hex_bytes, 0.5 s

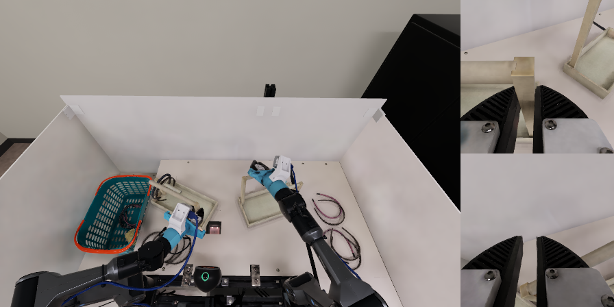R 113 613 447, -30 37 88, 85 52 7, 14. L -125 724 304, 39 50 77, 89 1 -46, 15. Camera 923, 1 77 64, 100 -1 0

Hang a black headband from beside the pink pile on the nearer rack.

832AF867B63883CA09D81800800800800800800FFF
